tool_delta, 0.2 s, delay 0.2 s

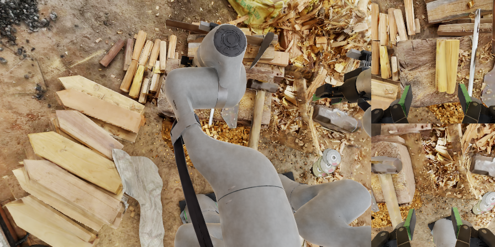R 541 701 155, -1 100 0, 98 1 -18, 61. L 111 753 260, -5 99 16, 99 7 -16, 76. Camera 1031, 9 99 9, 100 -9 0

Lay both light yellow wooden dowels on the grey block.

R500500500 L444469463493514500499
